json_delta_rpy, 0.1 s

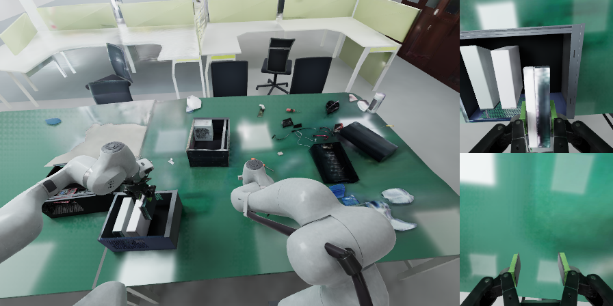R 466 -180 136, 0 0 -100, 15 -99 0, 60. L 469 311 285, 2 1 -100, -5 -100 -1, 32. Camera -45 -58 1095, 69 -3 -73, -7 -100 -2

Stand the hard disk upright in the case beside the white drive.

{"left": {"position": {"x": 0.1, "y": -0.8, "z": -7.6}, "grip": 0.00}}
